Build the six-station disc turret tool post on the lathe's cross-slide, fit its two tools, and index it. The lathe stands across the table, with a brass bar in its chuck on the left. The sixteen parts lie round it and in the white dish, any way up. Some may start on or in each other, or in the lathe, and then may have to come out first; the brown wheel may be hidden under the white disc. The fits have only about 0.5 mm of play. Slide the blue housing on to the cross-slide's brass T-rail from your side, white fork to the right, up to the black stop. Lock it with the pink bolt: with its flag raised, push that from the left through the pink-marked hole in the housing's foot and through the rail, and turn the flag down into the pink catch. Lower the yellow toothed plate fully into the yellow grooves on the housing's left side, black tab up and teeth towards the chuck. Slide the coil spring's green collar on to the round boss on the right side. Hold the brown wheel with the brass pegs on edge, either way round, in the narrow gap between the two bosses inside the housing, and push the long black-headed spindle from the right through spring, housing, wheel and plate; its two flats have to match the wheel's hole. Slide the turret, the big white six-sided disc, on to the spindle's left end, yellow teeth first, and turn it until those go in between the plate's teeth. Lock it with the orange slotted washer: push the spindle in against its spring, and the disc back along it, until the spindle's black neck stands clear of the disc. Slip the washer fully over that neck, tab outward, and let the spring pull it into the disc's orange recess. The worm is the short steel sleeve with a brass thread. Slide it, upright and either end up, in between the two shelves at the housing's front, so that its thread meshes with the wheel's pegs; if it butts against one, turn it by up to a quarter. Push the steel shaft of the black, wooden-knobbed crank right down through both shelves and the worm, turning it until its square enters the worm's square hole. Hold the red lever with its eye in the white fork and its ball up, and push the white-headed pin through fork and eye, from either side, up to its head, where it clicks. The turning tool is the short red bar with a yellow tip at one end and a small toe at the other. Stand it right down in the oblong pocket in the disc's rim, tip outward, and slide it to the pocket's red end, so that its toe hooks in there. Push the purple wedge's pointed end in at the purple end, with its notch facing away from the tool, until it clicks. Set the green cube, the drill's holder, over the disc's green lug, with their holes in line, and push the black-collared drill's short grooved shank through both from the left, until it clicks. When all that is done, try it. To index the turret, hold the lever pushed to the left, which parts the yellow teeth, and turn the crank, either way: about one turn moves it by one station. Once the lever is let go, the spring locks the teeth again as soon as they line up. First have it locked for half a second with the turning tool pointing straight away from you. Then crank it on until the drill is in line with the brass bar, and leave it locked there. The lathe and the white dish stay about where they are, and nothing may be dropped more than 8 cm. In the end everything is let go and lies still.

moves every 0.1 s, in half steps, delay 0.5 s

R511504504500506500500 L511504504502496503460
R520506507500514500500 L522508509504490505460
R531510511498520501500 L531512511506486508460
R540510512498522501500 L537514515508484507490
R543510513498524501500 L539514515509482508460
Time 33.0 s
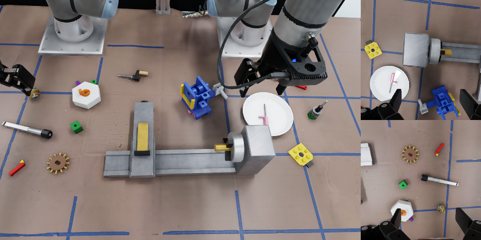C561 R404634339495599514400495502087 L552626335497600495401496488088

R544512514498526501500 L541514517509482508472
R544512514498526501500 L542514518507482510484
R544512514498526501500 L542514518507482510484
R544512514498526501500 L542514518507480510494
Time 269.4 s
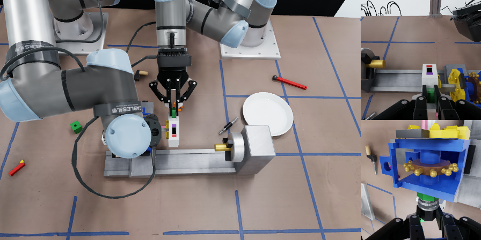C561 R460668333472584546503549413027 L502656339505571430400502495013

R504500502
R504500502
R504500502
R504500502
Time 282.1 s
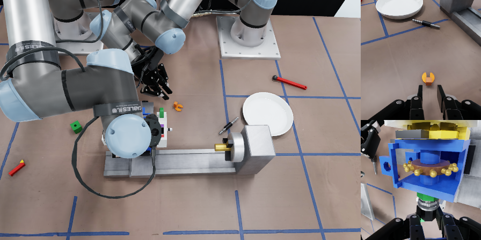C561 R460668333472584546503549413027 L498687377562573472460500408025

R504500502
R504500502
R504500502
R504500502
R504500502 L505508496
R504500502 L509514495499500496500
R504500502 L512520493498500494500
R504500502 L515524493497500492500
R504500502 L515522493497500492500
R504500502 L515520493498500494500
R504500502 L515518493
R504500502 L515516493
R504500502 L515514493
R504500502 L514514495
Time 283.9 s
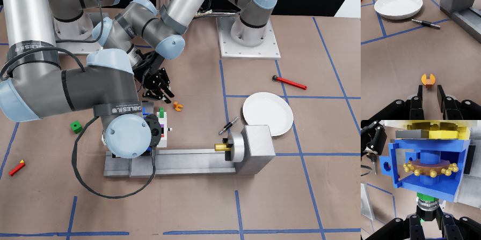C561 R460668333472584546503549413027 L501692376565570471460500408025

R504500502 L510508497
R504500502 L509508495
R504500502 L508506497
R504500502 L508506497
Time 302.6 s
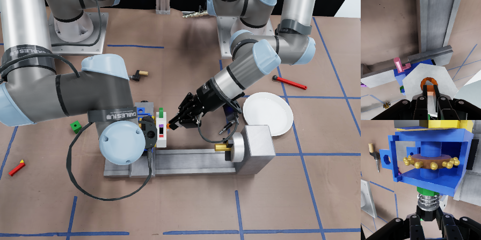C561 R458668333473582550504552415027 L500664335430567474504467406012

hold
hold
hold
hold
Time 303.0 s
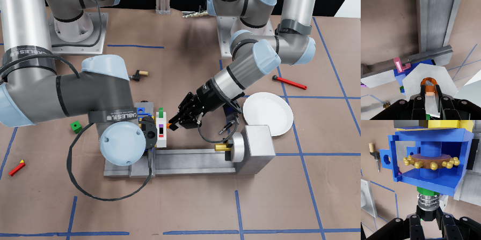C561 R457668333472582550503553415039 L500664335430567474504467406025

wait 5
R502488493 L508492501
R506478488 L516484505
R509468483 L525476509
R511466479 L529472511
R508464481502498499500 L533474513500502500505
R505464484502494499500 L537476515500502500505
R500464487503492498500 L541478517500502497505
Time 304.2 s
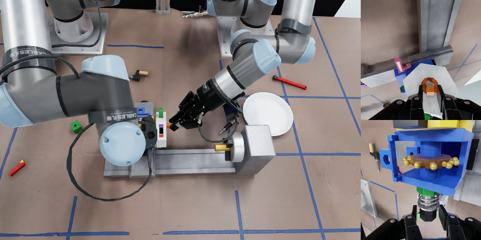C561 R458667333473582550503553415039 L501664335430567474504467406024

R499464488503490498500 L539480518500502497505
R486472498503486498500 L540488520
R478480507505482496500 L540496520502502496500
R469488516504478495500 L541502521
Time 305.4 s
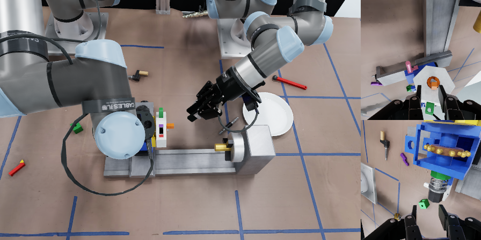C561 R454658332468582548518555419039 L514659341431569476501468405029

R460498526502476493500 L543512523
R460498526502476493500 L543512523502504496500
R461500528505476494500 L543512523502504496500
R459500529505474494500 L544512524504504495500
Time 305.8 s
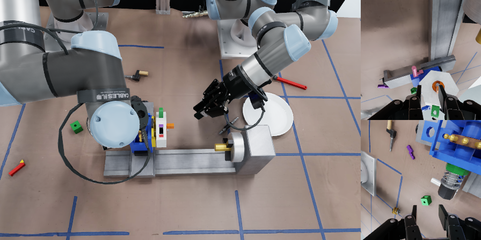C561 R449658336465581547528556422039 L519661344433571478499469405029

R461500528505474494500 L543512523504504495500
R458502527505474494500 L543512523504504495500
R460502526504476495500 L543512523504504495500
R458504527504476495500 L544512524504504495500
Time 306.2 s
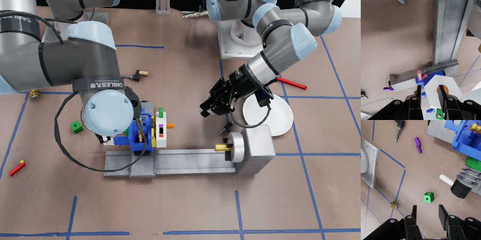C561 R444658339463582544537556426039 L525662347434572480497470405029

R460504526504476495500 L542512525502502496500
R461504528505476494500 L542512525502502496500
R461506528505476494500 L542512525502502496500
R461506528505476494500 L543512523504504495500
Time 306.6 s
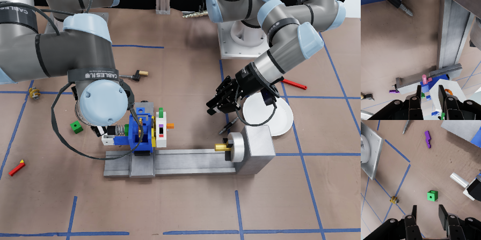C561 R440658342461582542547557432039 L530663349435573482495472404029

R460506526505476494500 L543512523504504495500
R460508526504476495500 L543512523504504495500
R460508526504474495500 L543512523504504495500
R460508526504474495500 L544512524504504495500
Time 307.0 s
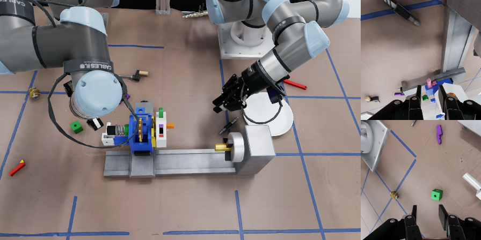C561 R435659346459582539555557438039 L535664352436575483493473404029

R461508528504476495500 L541512524504504495500
R461510528505476494500 L541512524504502495500
R461510528505476494500 L541512524502502496500
R461512528505476494500 L544512524502502496500
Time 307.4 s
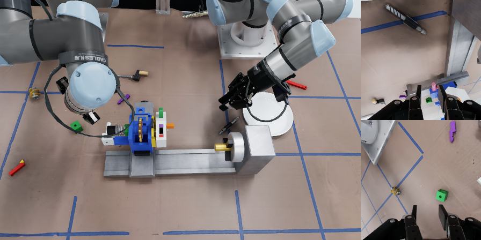C561 R430660349457583537562556445039 L540666355437576485491474404029

R461512525505476494500 L543512523502504496500
R461512525504476495500 L544512524504504495500
R461512525504476495500 L543512523504504495500
R462512526504476495500 L544512524504504495500
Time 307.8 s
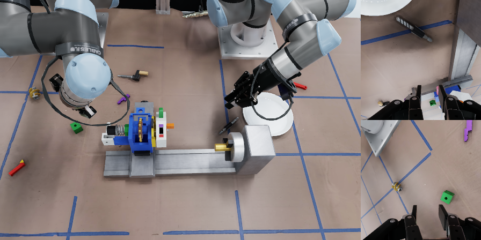C561 R426661352455583534569556453039 L545667358438578487490476404029

R462512526504476495500 L543512523504504495500
R462514526505476494500 L541512524504504495500
R462514526505476494500 L541512524504504495500
R461514525505476494500 L542512525504504495500
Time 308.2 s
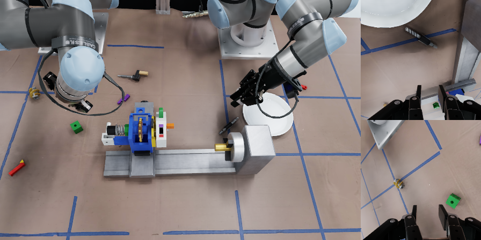C561 R421663356454584531574555462039 L550668360440579488488477404029

R461514525504478495500 L541512524502502496500
R461516525504478495500 L544512524502502496500
R462516526504478495500 L544512524502502496500
R464516525504476495500 L544512524504504495500
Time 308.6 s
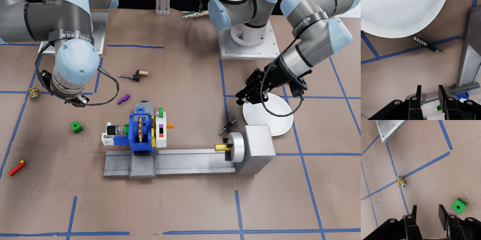C561 R417664359454584528579553471039 L555670363441580490486478403029

R464516525504476495500 L543512523504504495500
R464518525505476494500 L541512524504504495500
R463518524505476494500 L543510523504504495500
R463518524505478494500 L543510523504504495500
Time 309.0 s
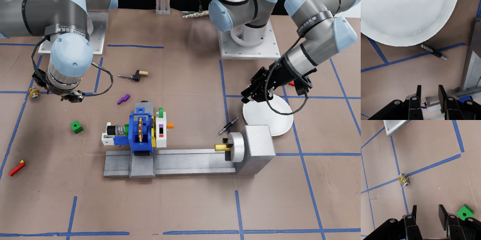C561 R412666362453585525583552479039 L560671366442581492485479403029

R463518524504478495500 L543510523504504495500
R464520525504478495500 L543510523502504496500
R464520525504478495500 L543510523502504496500
R464522525504478495500 L544512524502502496500
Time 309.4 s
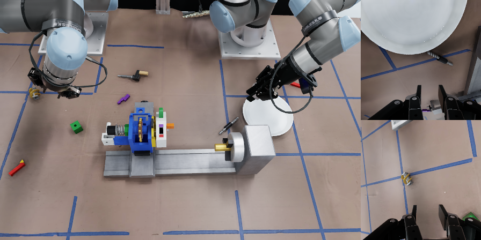C561 R408669365453586522586550489039 L565672369444583494483481403029

R465520524504478495500 L544512524504502495500
R465522524504478495500 L542512525504502495500
R465522524504478495500 L544512524504504495500
R465524524504478495500 L544512524504504495500
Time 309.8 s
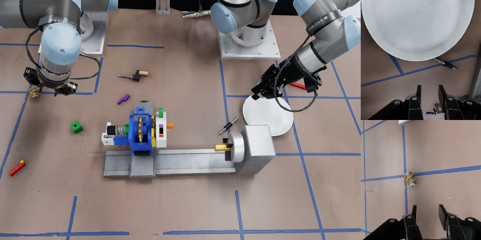C561 R403671368453586519588548498039 L570673371445584496481482403029

R465522524504478495500 L543512523504504495500
R465524524504478495500 L543512523504504495500
R467524523504478495500 L543512523504504495500
R467526523504480495500 L543512523502504496500
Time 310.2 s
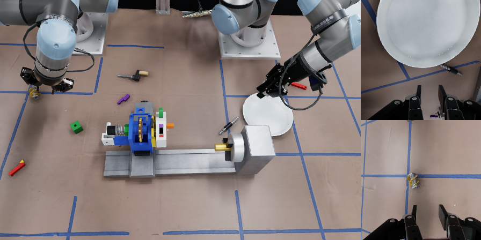C561 R399674371454587516589546507039 L575675374447585497480484403029

R467524523504480495500 L543512523502504496500
R467524523504480495500 L543512523502504496500
R467524523504480495500 L542512525504502495500
R467526523505478494500 L542512525504502495500
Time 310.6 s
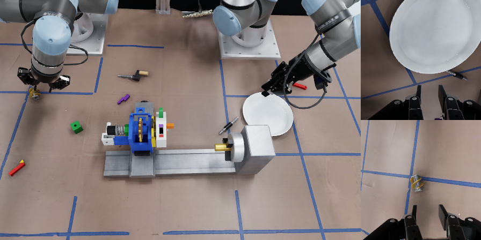C561 R395677374454588513589543516039 L580676377449586499478485404029

R467526523504480495500 L541512524504502495500
R467526523504478495500 L541512524504504495500
R467526523504478495500 L541512524505504496500
R467526523504478495500 L542512525505504496500
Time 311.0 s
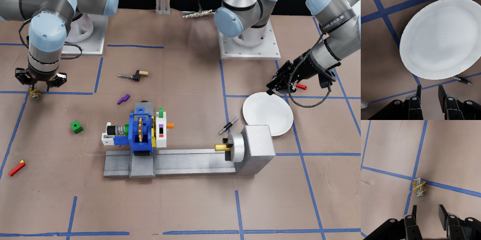C561 R391680377455589511588541524039 L586677379450587500476486404029

R467524523504480495500 L542512525505504496500
R475518517504484495500 L544510524502504496500
R483512511502490496500 L545510523502504496500
R489506506502494499500 L544512521502504496500
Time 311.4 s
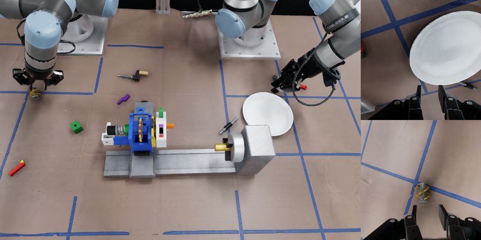C561 R387683380457590508586539533039 L590679382452588502475488404029

R495504504 L543512523504504495500
L543512523504504495500
L544512521504502495500
L545510523504502495500
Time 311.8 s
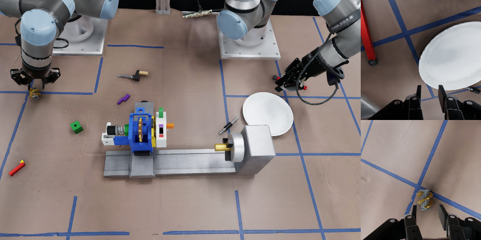C561 R384686382458591506584536540039 L595680385454588504473490404029

L544510521504502495500
L544510521504504495500
L544510521504504495500
L545512523502504496500
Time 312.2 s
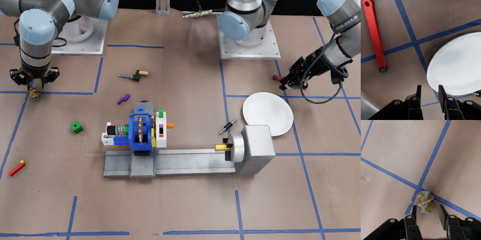C561 R383686382458591506584536541039 L600681388455589506471492405029

L544512521502504496500
L545512523502504496500
L545510523504504495500
L545510523504504495500
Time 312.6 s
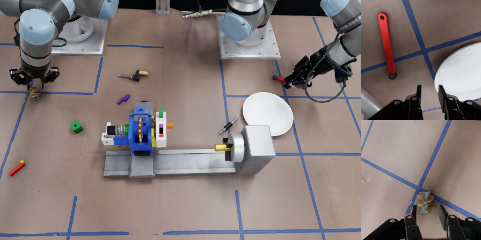C561 R383686383458591506584536541039 L605682390457590507470494405029

L544510521504504495500
L533508517
L532508516
L529508515502502496500
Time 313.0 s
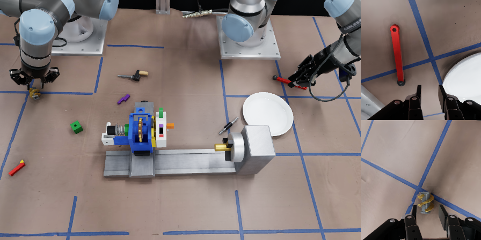C561 R383686383458591506584536541039 L611684393459591509469495405029

L531508514
L529508515
L528506514502502496500
L527506512
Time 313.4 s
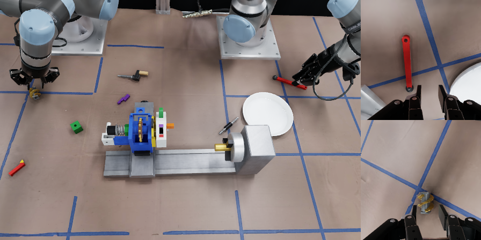C561 R383686383458591506584536541039 L615685396460591510467497406029

L523504510
L520504510
L519504508
L519504508500502497500
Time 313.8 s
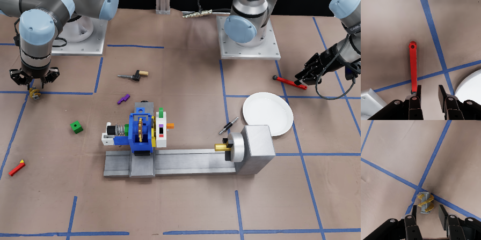C561 R383686383458591506584536541039 L618686397462592511467498406029

L516504508
L516504508
L515504506
L513504507
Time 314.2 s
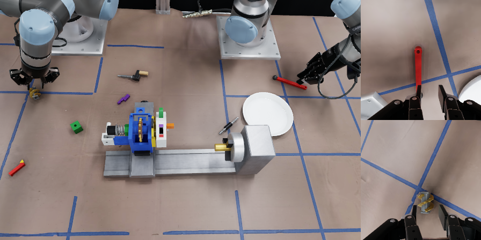C561 R383686383458591506584536541039 L621686399462592512466498406029

L512504506502502499500
L511504504
L511504504
L511502504
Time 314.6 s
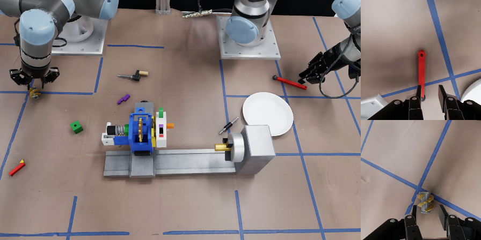C561 R383686383458591506584536541039 L623687399463592512466499406029

L511502504
L509502505
L508502504
L508502504
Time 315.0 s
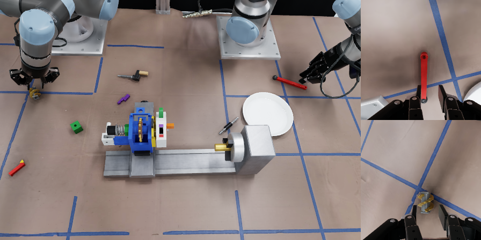C561 R383686383458591506584536541039 L624687400464592513465499406029

L510502503502500499500
L511502504
L511502504
L508502504
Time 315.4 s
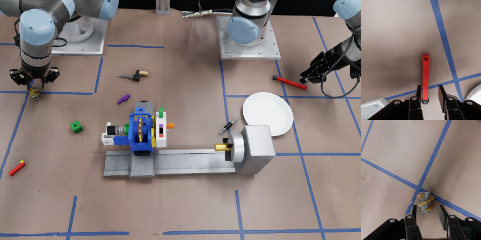C561 R383686383458591506584536541039 L625687401464592513465499406029

L507502502
L504502502
hold
hold
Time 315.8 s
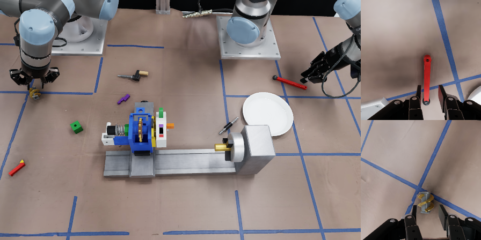C561 R383686383458591506584536541039 L625687401464592513465500406029

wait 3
R496508501 L497508500
R493514500 L496514501
R490522500 L491522502
R488526501 L488526504
R488526501 L488526504
R490522500 L490522503
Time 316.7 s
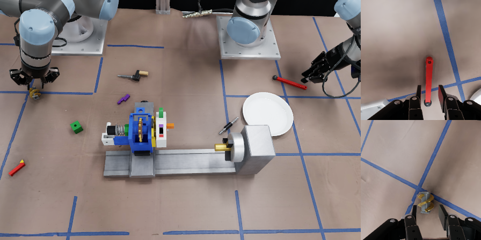C561 R383686382458591506584536541039 L626688402464592513465500406029

R491522502 L490520503
R493520500 L490520503
R493520500 L490518503
R494518502 L490518503
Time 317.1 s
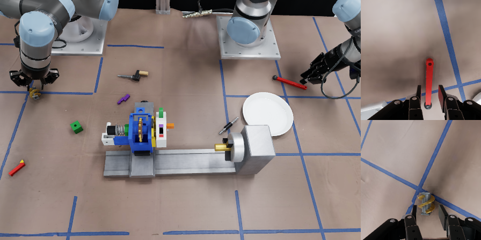C561 R382688382458591506584536541039 L626690402465593513465500406029

R494516502 L491516502
R494514502 L491514502
R494514502 L491512502
R494512502 L491512502
